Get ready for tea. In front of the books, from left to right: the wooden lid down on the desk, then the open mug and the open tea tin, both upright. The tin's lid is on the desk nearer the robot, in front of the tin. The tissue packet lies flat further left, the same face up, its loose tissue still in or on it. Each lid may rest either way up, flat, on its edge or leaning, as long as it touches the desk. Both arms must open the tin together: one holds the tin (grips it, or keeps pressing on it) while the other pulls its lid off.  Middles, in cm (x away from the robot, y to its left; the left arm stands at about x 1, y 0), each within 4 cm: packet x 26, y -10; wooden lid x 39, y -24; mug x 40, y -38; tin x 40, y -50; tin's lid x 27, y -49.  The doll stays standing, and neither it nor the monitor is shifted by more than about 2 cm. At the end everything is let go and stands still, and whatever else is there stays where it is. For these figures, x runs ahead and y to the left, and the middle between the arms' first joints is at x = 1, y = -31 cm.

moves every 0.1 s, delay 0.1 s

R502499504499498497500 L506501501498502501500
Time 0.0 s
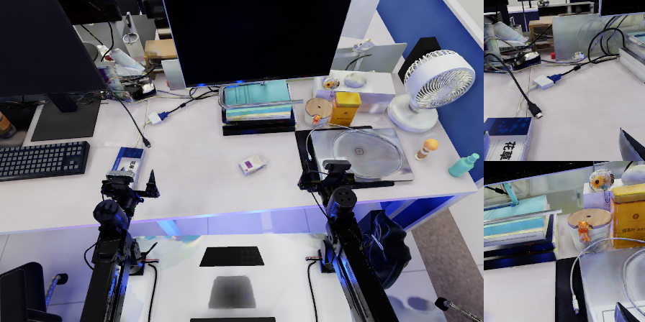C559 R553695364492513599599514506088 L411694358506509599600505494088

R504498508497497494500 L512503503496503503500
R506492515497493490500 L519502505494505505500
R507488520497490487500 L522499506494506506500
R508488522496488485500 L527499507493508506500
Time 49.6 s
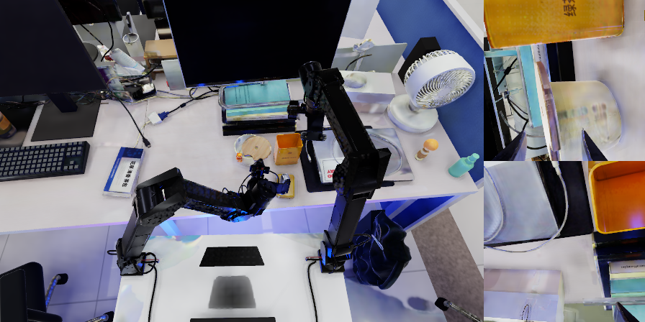C559 R553686399519594529403513519088 L507711374514527595493596474037

L504502516
L503502513
L502501506500501500490
L501499502500501500490
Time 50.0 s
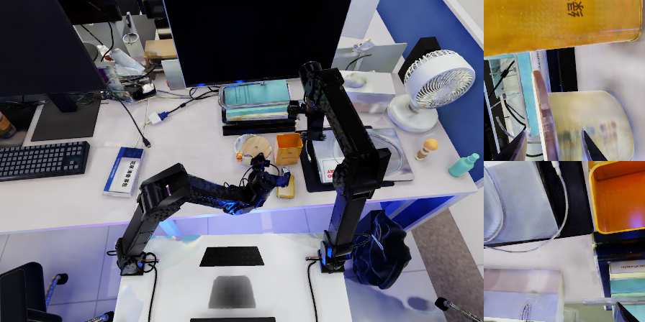C559 R553686399519594529403513519088 L508713380514527595493596474035

L501497500500501500483
L500496500500500500487
L500495500500500500487
L500493500500500500493
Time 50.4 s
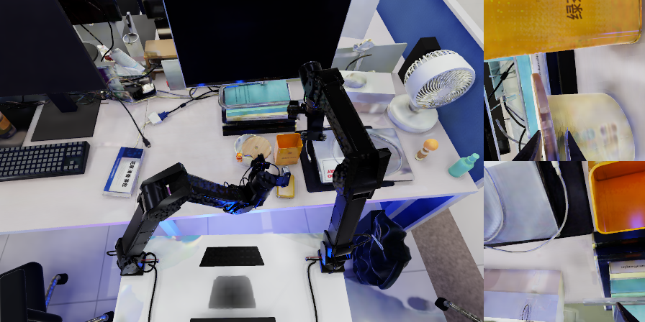C559 R553686399519594529403513519088 L508713381515527595492596473016

L499491500500500500494
L499492499500500501495
L499488498499500501490
L498486496499500501491
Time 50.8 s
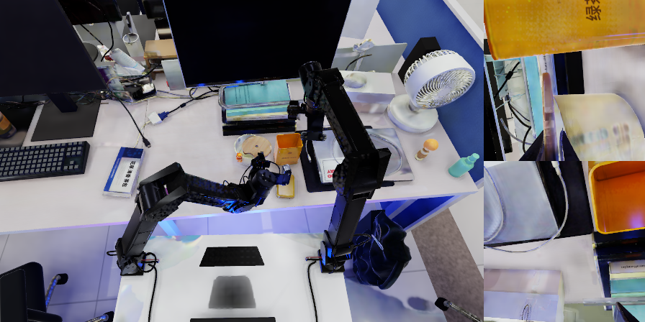C559 R553686399519594529403513519088 L509709381515527595493596474009

L498480494499500501492
L498476492499500501493
L498474494500499500493
L498475495501499499494
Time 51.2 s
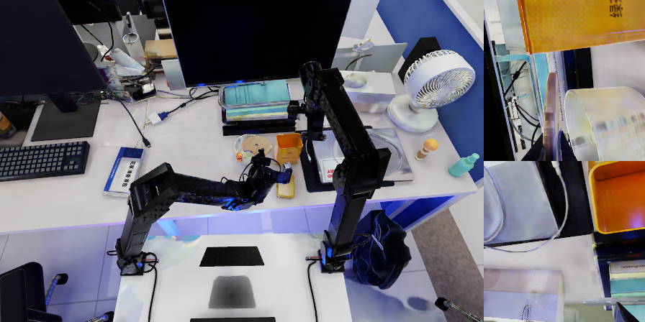C559 R553686399519594529403513519088 L509703379516528595492596473008

L498487497
L498493498
L498495499
L498495499
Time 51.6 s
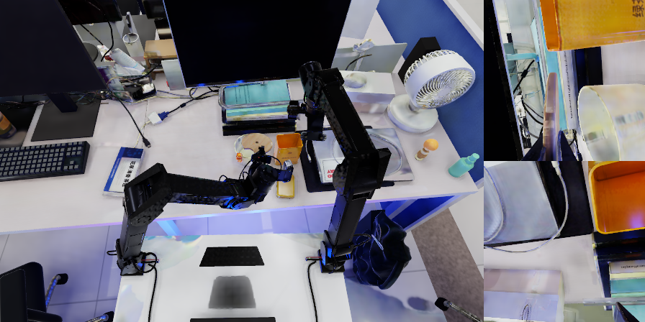C559 R553686399519594529403513519088 L509699378516528595492596473008

L498495499
L498495499
L499497499
hold
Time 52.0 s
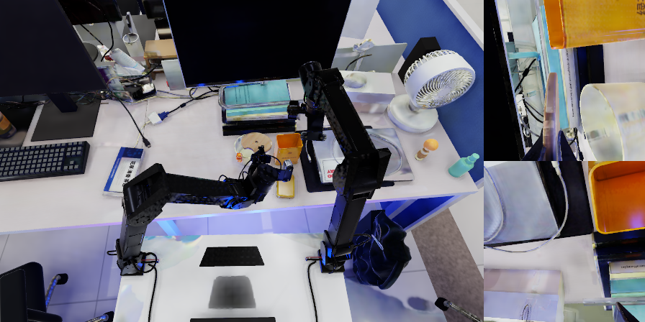C559 R553686399519594529403513519088 L508698378515527595492596473008

hold
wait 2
L490499500
L479499500
L469498501
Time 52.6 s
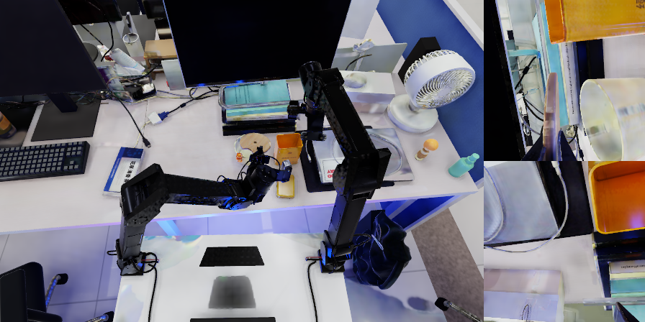C559 R553686399519594529403513519088 L506698377515528595492596473008

L465499502
L467499502
L468500502499501499494
L467502503497502498494
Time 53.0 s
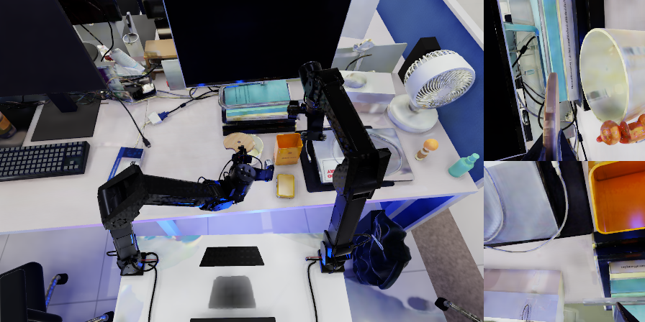C559 R553686399519594529403513519088 L494697378514528595493596473008

L471503503497502498494
L471507505494502495494
L470511506492503493494
L475511506492503494494
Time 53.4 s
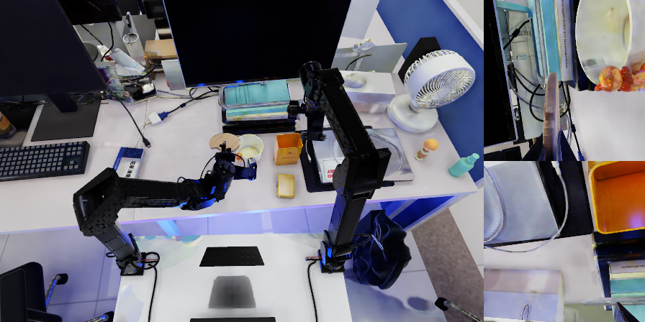C559 R553686399519594529403513519088 L480697379516532593497595468008

L477516506490504493494
L477521507487505491494
L478527508488503492494
L484531506490504493494
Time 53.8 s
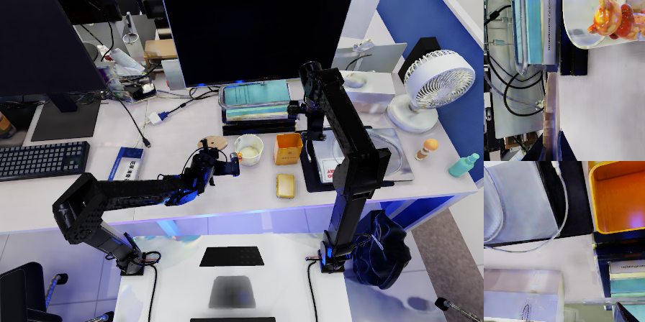C559 R553686399519594529403513519088 L469703382522541589506590457008

L493532504494503495494
L499531504497502497494
L503526502
L502522502
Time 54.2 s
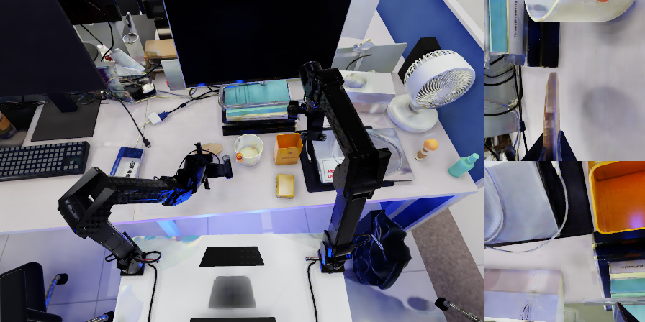C559 R553686399519594529403513519088 L465713383525547585509586450008

L502515502
L502511501
L501506501500501499514
L501505500500501499506
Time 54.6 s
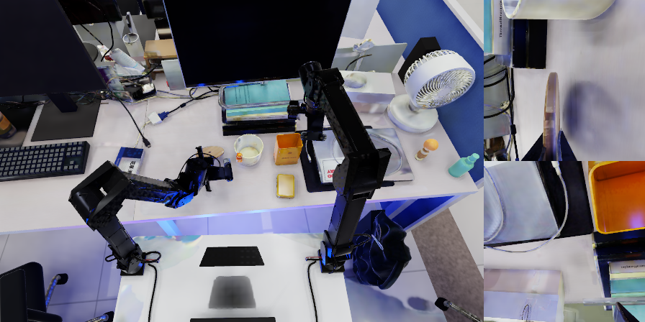C559 R553686399519594529403513519088 L465719384525546585510586450008

L501504500500501499521
L500505500499501500515
L500505500499502500529
L501506499499502500520
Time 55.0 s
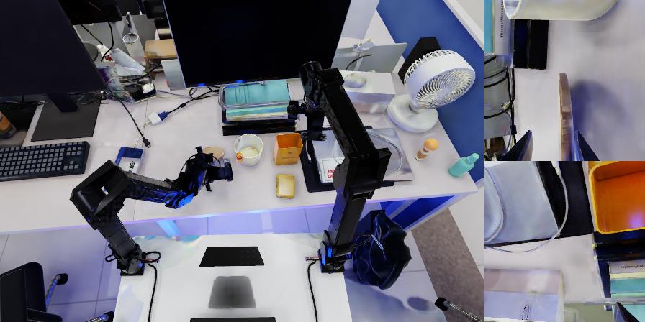C559 R553686399519594529403513519088 L465719384526546585511586450034

L501505499499501500529
L500504500500501501519
L501504498500501500523
L502504496500501500514
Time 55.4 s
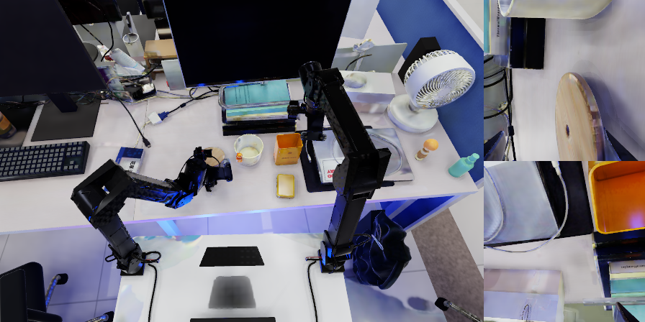C559 R553686399519594529403513519088 L465720384526546585510586450066

L503503490499501500509
L503503486
L503501483
L503500483
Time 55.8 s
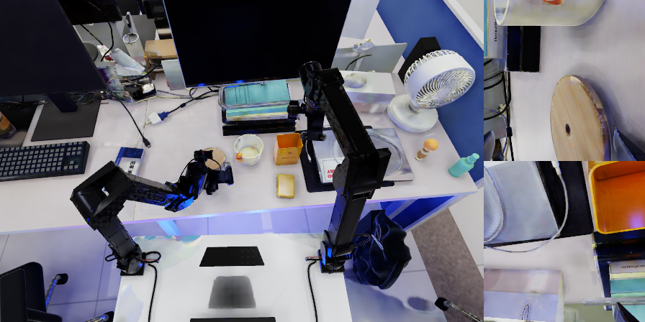C559 R553686399519594529403513519088 L466720380527546584510586450081

L503491482
L502484482
L501475481
L501471481
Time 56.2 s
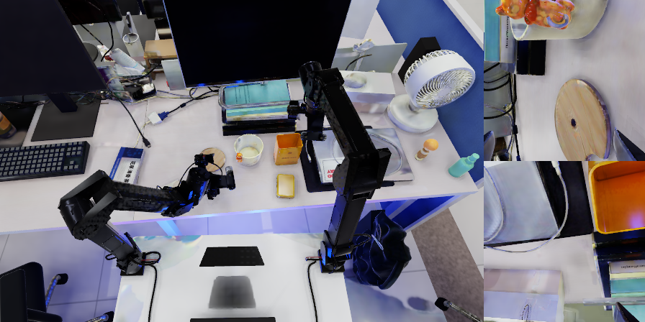C559 R553686399519594529403513519088 L468714374528545585511586450081

L499464482
L496461484
L494464487499499503500
L494468489499499503500
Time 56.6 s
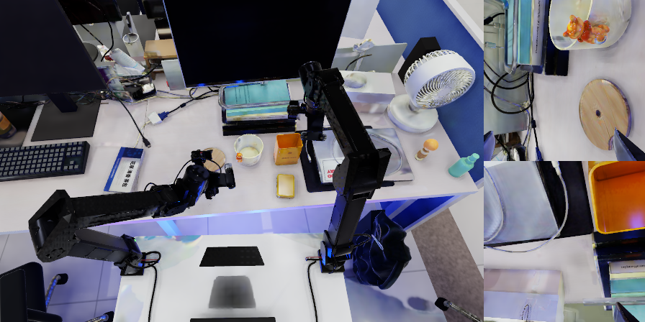C559 R553686399519594529403513519088 L469700369528544585511586451081

L495485493498500503500
L497498497
L499505499
L500503500
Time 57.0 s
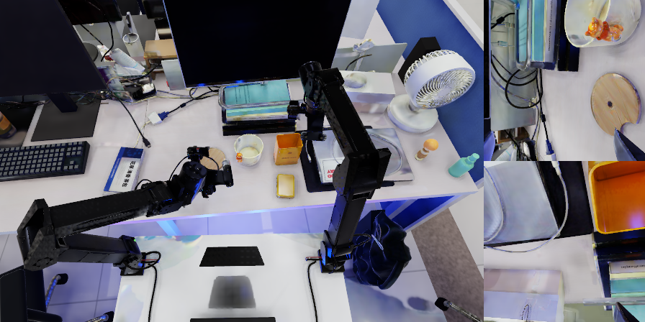C559 R553686399519594529403513519088 L467691366527545585510586451081

L500503500
L501503499
L501502499
hold
hold
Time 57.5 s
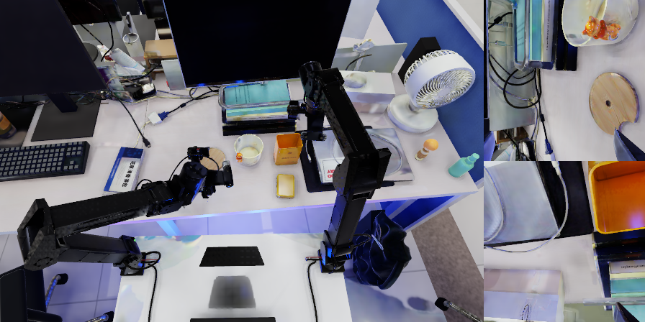C559 R553686399519594529403513519088 L467692366527546585509586450081

hold
hold
hold
hold
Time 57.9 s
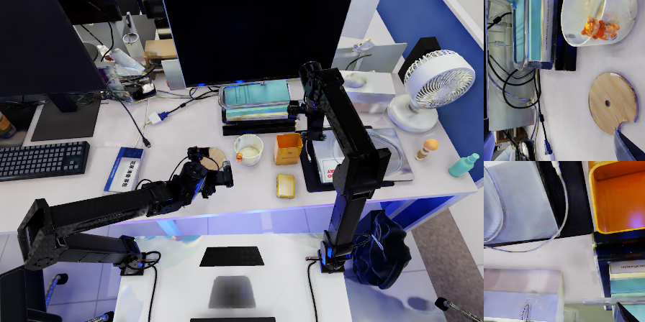C559 R553686399519594529403513519088 L467692366527546585509586450081

hold
hold
hold
hold
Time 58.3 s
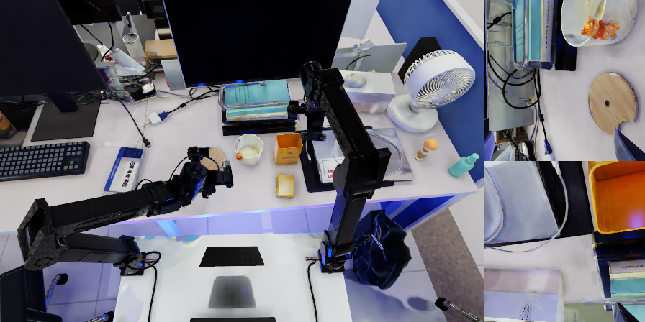C559 R553686399519594529403513519088 L467692366527546585509586450081

hold
hold
hold
hold
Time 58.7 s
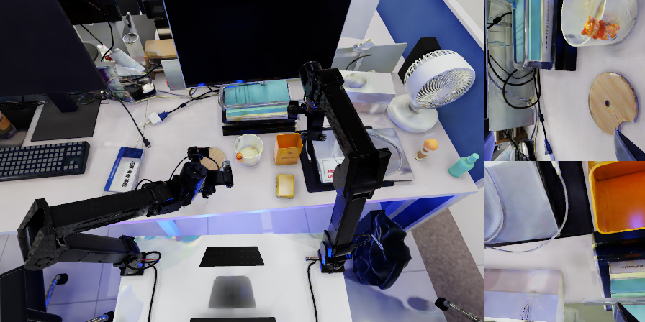C559 R553686399519594529403513519088 L467692366527546585509586450081

done
